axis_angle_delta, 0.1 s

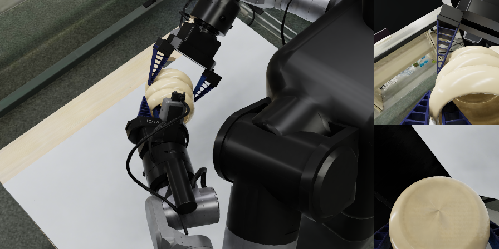R 366 68 241, -11 84 -53, -58 -49 -65, 103. L 367 125 266, 86 -50 -13, -51 -77 -38, 15. Camera -159 511 1203, 39 -36 -85, -69 -73 0

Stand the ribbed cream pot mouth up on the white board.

right position: 0.6 -3.8 2.2; rotation: -0.43 -0.53 -0.73 0.1; gripper: 10.3
left position: 0.0 0.0 0.0; rotation: -0.59 -0.79 -0.17 0.1; gripper: 0.0
